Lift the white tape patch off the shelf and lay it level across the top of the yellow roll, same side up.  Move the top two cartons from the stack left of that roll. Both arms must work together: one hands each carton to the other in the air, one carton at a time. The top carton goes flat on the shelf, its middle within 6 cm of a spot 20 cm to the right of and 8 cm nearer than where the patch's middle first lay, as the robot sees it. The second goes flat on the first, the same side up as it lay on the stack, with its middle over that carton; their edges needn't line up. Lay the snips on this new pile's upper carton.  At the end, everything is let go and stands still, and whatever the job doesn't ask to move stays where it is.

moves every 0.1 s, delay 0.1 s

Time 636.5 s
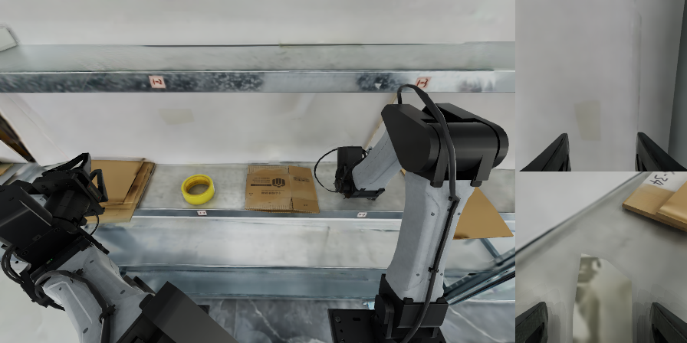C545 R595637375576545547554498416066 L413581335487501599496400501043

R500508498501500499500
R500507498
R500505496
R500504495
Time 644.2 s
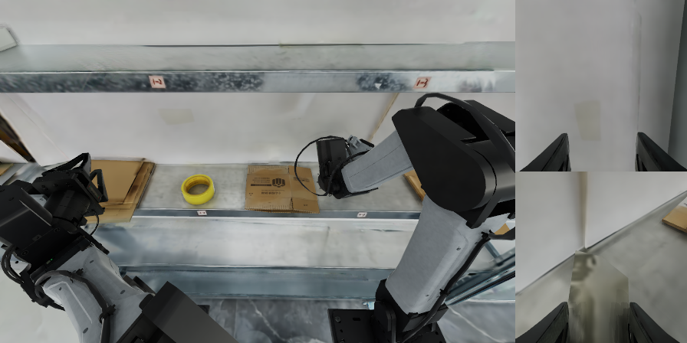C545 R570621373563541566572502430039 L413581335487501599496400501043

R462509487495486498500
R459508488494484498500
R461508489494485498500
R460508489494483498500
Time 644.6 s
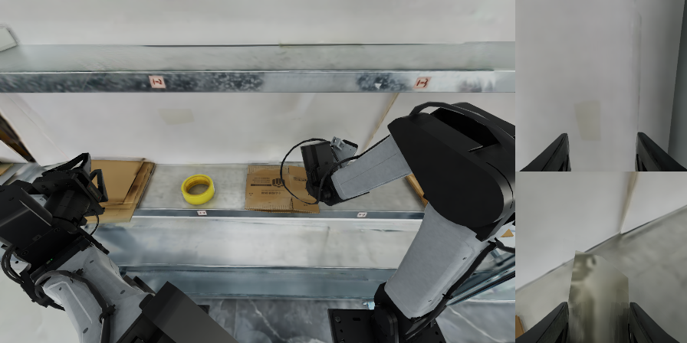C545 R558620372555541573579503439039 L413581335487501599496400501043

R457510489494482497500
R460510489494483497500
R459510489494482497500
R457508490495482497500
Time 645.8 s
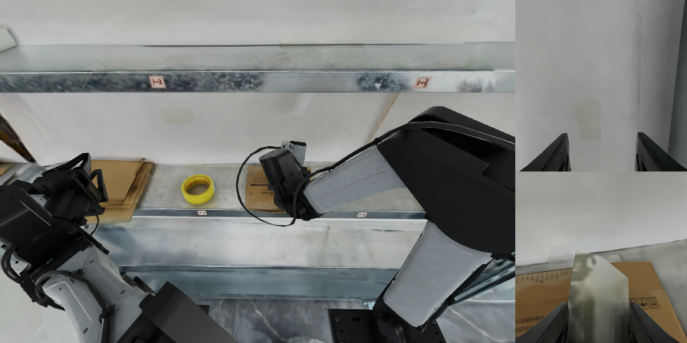C545 R520617368518542589598501480039 L413581335487501599496400501043

R451506493497481496500
R453508493496482496500
R452510493496481495500
R451512492496480495500
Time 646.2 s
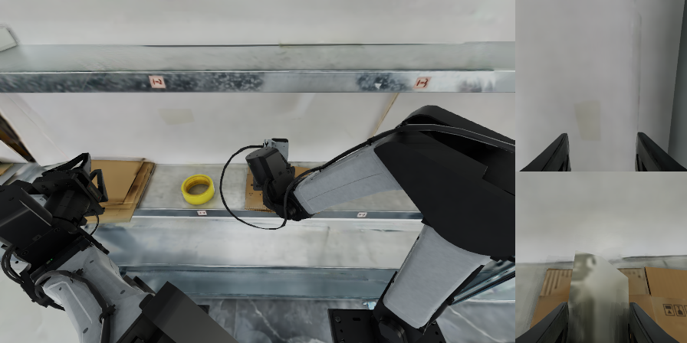C545 R507613368504540591600503494039 L413581335487501599496400501043

R454514491496481495500
R452514490496481495500
R450513490496480495500
R452512490497481495500
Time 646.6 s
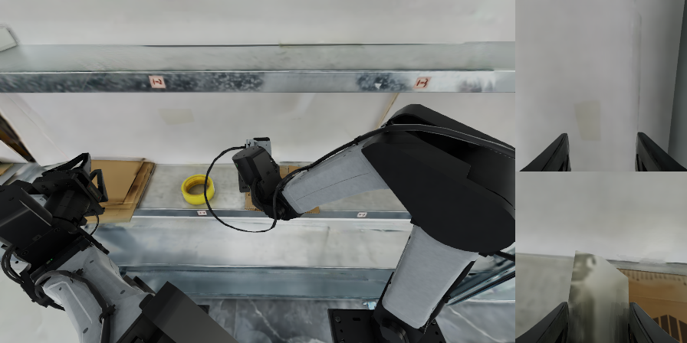C545 R494613367490541591600502510039 L413581335487501599496400501043

R452514489497481495500
R450515488497480495500
R453515488497481495500
R451515488497481495500
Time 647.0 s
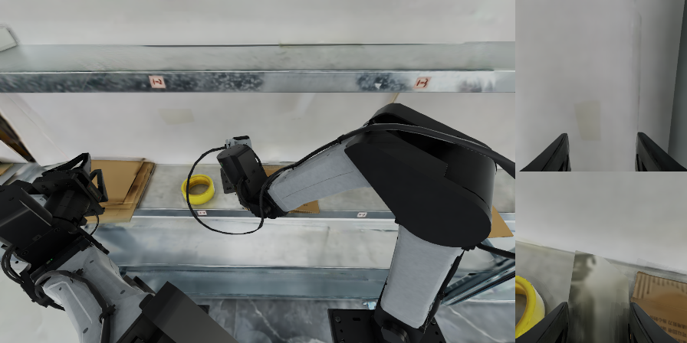C545 R481611365477540589597502524039 L413581335487501599496400501043

R449516488497481495500
R453519488497482494500
R455523488497483494500
R458526489497485494500
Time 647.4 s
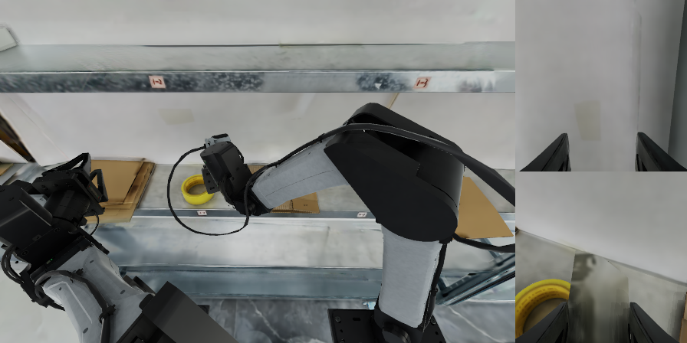C545 R466610365465540585593502538039 L413581335487501599496400501043

R462526490497487494500
R469528492497490494500
R475529494497492494500
R479530495497493494500
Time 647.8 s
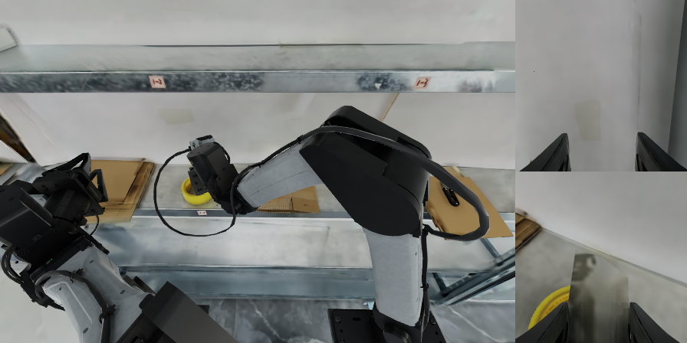C545 R459612365461540583591502542039 L413581335487501599496400501043

R481530494497494494500
R484527493497494494500
R485525492497495495500
R486525493497495495500
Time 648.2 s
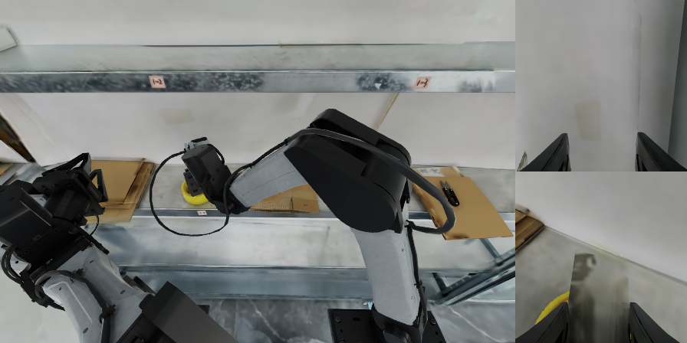C545 R456614366460540582590502543039 L413581335487501599496400501043

R485527493497495495500
R486528493497495494500
R487528492497495494500
R489525491497495494500
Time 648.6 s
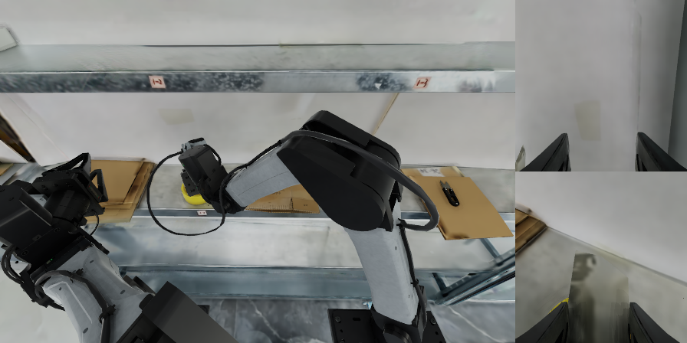C545 R454616367460540582590501543039 L413581335487501599496400501043

R491524491497495495500
R492523491498495495500
R492523491498495495500
R492524491497496495500
R492523491497495495500
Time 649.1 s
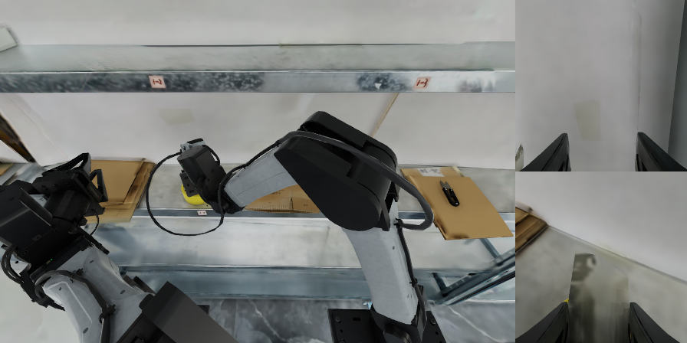C545 R453618367460542581590501544039 L413581335487501599496400501043

R494519492498496496500
R496510495499497497500
R498504497
R499502499
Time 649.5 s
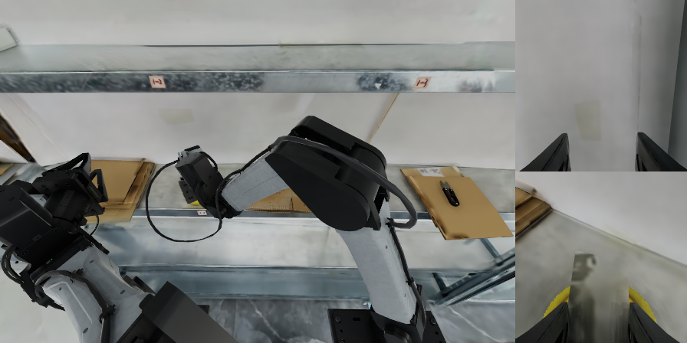C545 R452621365458544580588499547039 L413581335487501599496400501043

hold
hold
hold
hold
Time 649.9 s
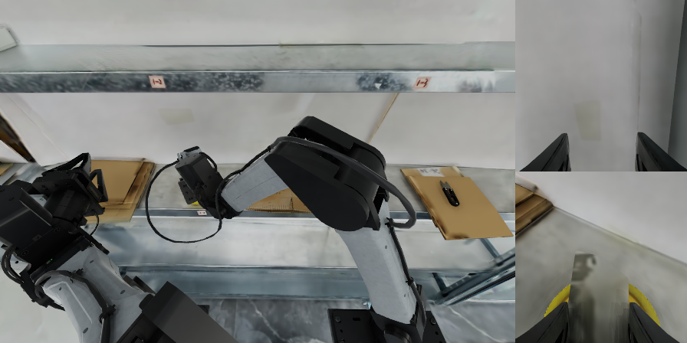C545 R452622365458544579588498547039 L413581335487501599496400501043

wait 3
R500506502
R499511503
R500511504
R500509503
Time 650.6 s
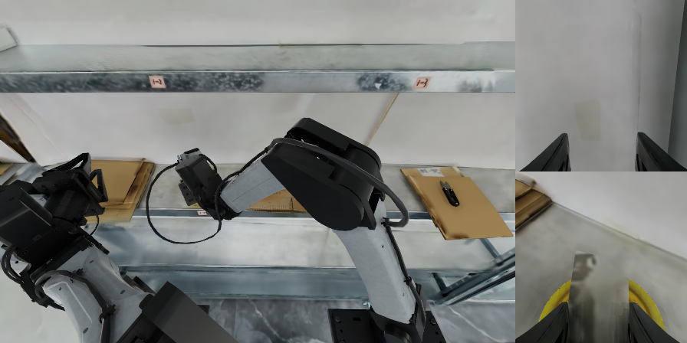C545 R451626365459546579588497547039 L413581335487501599496400501043

R500505504
R500505504
R501505503
R501505503
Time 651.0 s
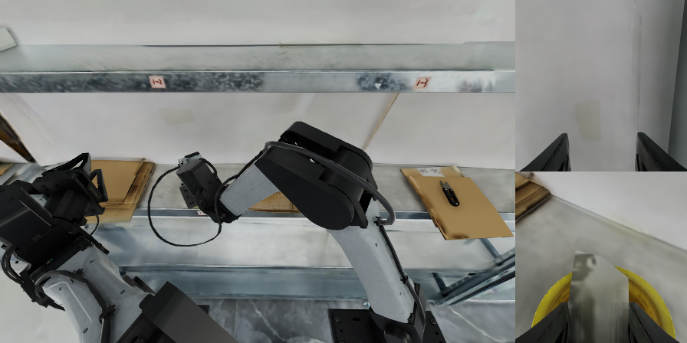C545 R451628365459545579588498547039 L413581335487501599496400501043

R501504503
R502506503
R502506503
R503504502
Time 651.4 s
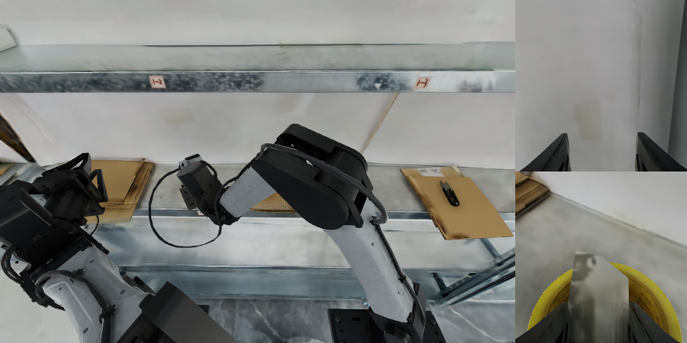C545 R450629366458544579588498547039 L413581335487501599496400501043

R503504502
R504504502
R504504502
R504504502
R504504501
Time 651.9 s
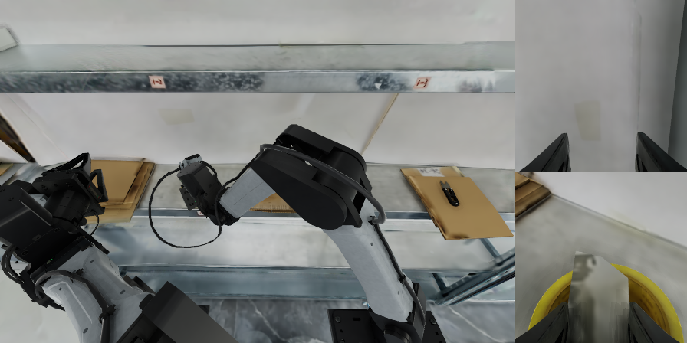C545 R450629366458544580588499547039 L413581335487501599496400501043

R503504500
R503504499
R502504499
R502504499
R502504499
R502504499
R502504498
R502504499
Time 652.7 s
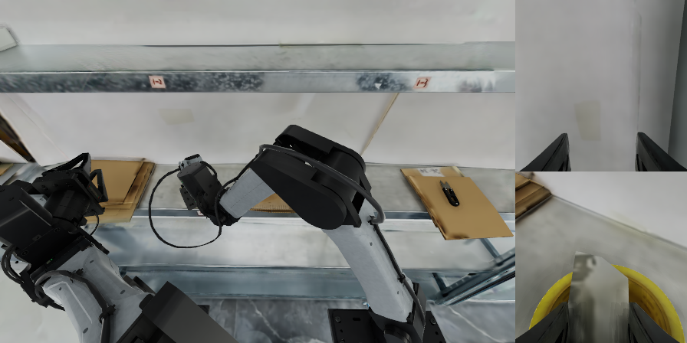C545 R450629366458543580588499548039 L413581335487501599496400501043

R502504499
R502503499
R502503499
R502503499
R502503499
R502503499
R501503499
R501503499
R501503499
R501503499
R501502499
R501502499499500500516
R501502499499500499516
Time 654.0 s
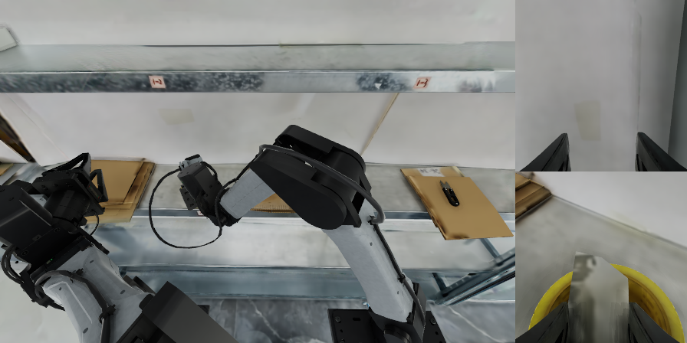C545 R451629366458543580588498547045 L413581335487501599496400501043

R500500500500500500509
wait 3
R500491498
R501482496
R507473492
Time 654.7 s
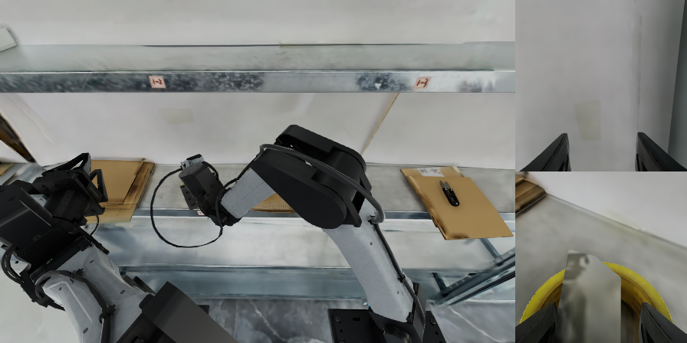C545 R452629366459544580589498546053 L413581335487501599496400501043

R512465489
R517459486502500504500
R518457486503500505500
R515454488505501507500
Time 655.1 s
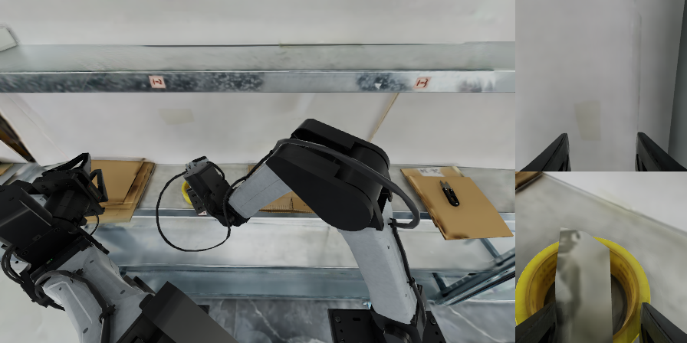C545 R461629359461552576588495548053 L413581335487501599496400501043

R505455495506501508500
R501453498507501509500
R501453498507501509500
R502453498507501509500
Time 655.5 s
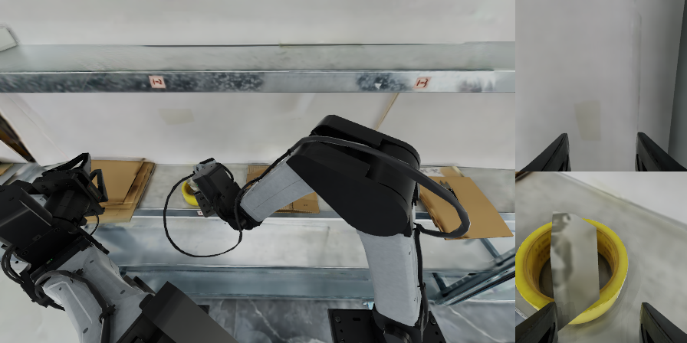C545 R465626356461552576588495548053 L413581335487501599496400501043

R500453499507501509500
R499455500507501509500
R498457500506501508500
R498458500506501508500
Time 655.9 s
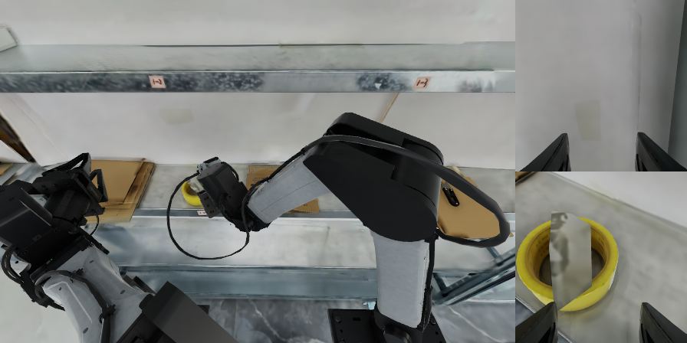C545 R467624354461552576588495548053 L413581335487501599496400501043

R498457500507501509500
R497458501507501509500
R495460502507501509500
R492461504507501509500
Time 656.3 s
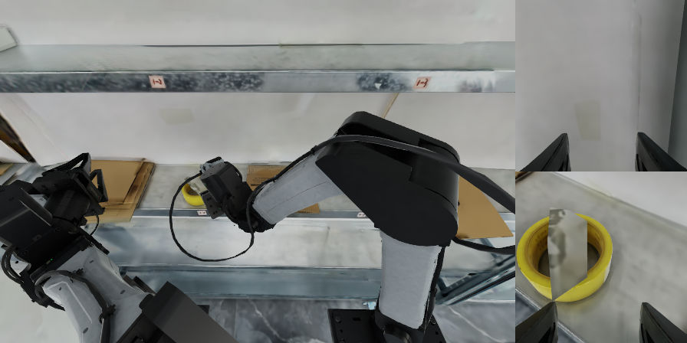C545 R469623353461552576588495548053 L413581335487501599496400501043

R492462504507501509500
R491462504507501509500
R491462504507501509500
R492466504506501508500
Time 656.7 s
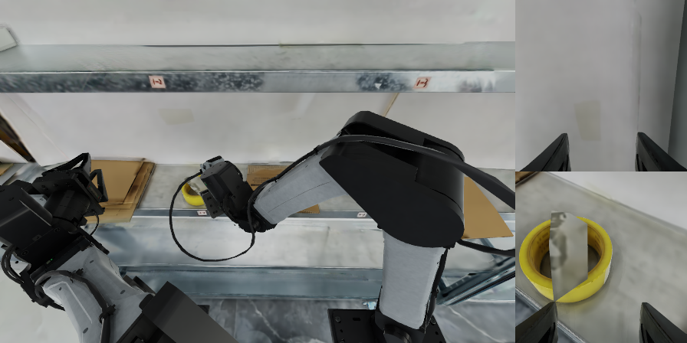C545 R468619353459549577587496548053 L413581335487501599496400501043

R495476504504502505500
R497487505503502503500
R497491504502501502500
R497493504
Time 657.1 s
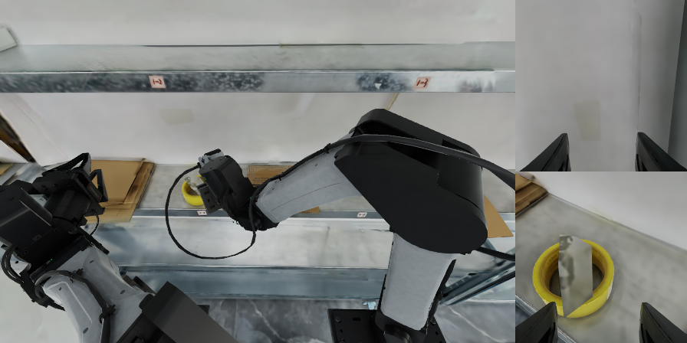C545 R468615353459545579588498547053 L413581335487501599496400501043

R497495502
R498497502
hold
hold
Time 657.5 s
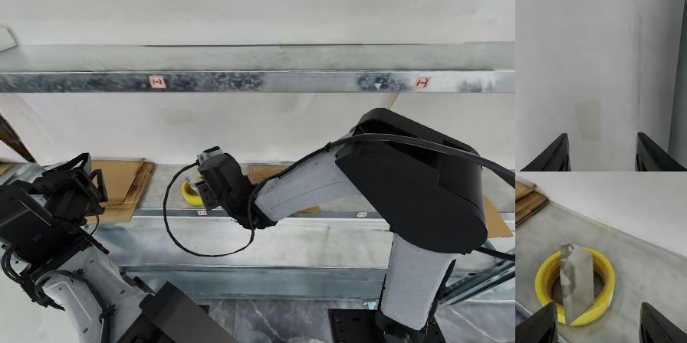C545 R467613354458544580588498547053 L413581335487501599496400501043

hold
hold
hold
hold
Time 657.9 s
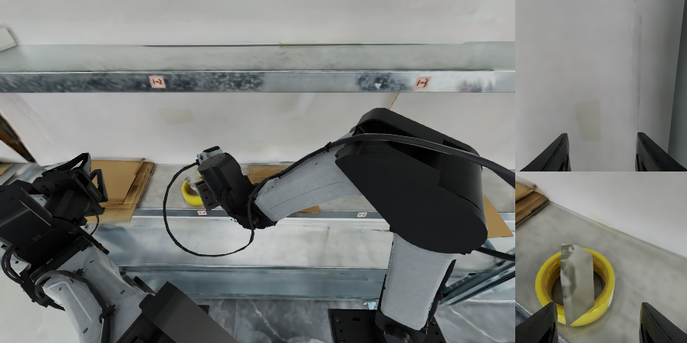C545 R467613354458544580588498547053 L413581335487501599496400501043

hold
hold
hold
hold
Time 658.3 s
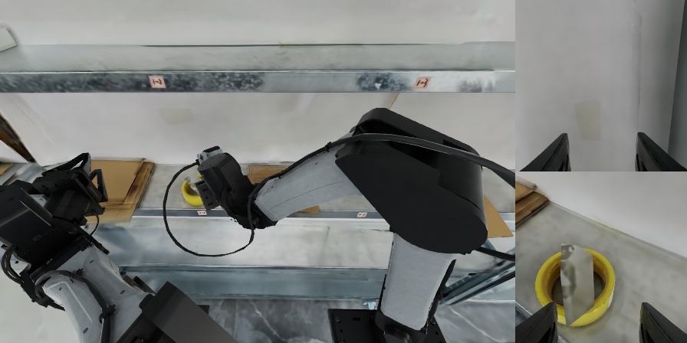C545 R467613354458544580588498547053 L413581335487501599496400501043

hold
hold
hold
hold
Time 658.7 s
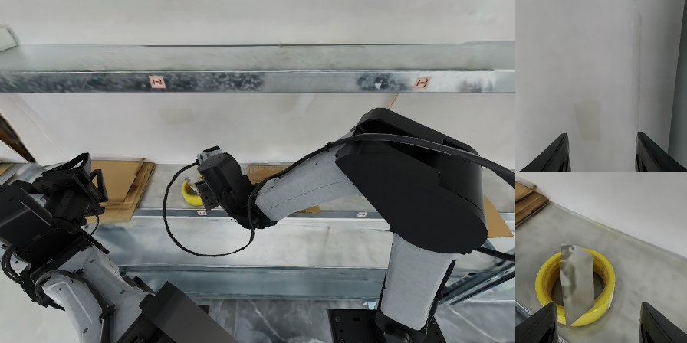C545 R467613354458544580588498547053 L413581335487501599496400501043

done
